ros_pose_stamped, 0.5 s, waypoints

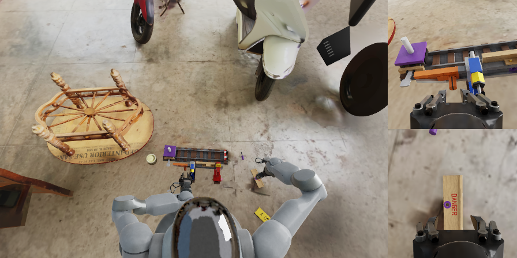R 419 -460 78, 1 0 -100, 30 -95 0, 63. L 439 93 114, 72 7 -69, -6 -99 -16, 26. Camera 46 17 1541, 47 1 -88, 0 -100 -1
right_pose: {position: {x: 0.4187, y: -0.4605, z: 0.0776}, orientation: {x: 0.988, y: 0.153, z: 0.007, w: 0.001}}
right_gripper: {position: 0.0635}
left_pose: {position: {x: 0.4388, y: 0.0934, z: 0.1142}, orientation: {x: -0.916, y: 0.057, z: -0.392, w: 0.061}}
left_gripper: {position: 0.0263}

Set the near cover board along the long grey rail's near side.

right_pose: {position: {x: 0.4335, y: -0.4562, z: 0.0193}, orientation: {x: 0.989, y: 0.150, z: 0.002, w: 0.001}}
right_gripper: {position: 0.0645}
left_pose: {position: {x: 0.4387, y: 0.0933, z: 0.1142}, orientation: {x: -0.916, y: 0.056, z: -0.392, w: 0.060}}
left_gripper: {position: 0.0254}
